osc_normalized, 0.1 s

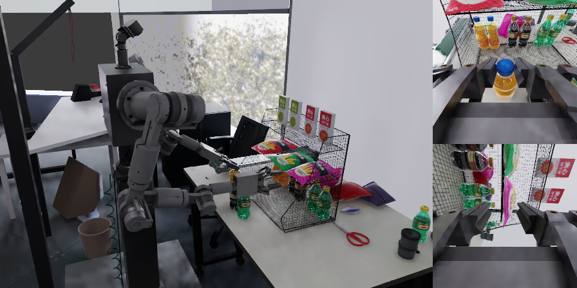R 510 -252 217, 100 0 -3, 3 3 100, 46. L 437 25 175, 84 -11 -54, -13 -99 0, 28. Camera -236 -1394 862, 35 87 -34, 93 -38 0

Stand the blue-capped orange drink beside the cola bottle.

[0.000, 0.000, 0.000, 0.000, 0.000, 0.000, -0.28, -0.058, -0.037, -0.034, 0.000, 0.001, -0.014, 0.69]
